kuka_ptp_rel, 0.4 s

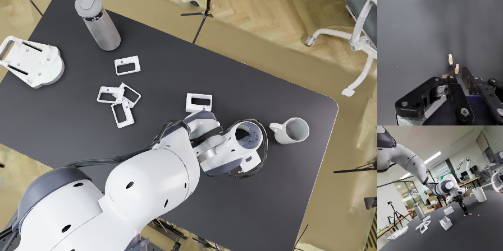R joints -12 39 -12 -112 16 149 40, 560 -247 13, 0 0 -100, 96 26 0, 19. Camera 400 -163 964, 18 9 -98, 47 -88 0

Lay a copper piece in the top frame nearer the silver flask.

PTP_REL {A1 0.02, A2 -0.01, A3 -0.03, A4 0.16, A5 -0.03, A6 -0.07, A7 0.04}
GRIP(0.0)
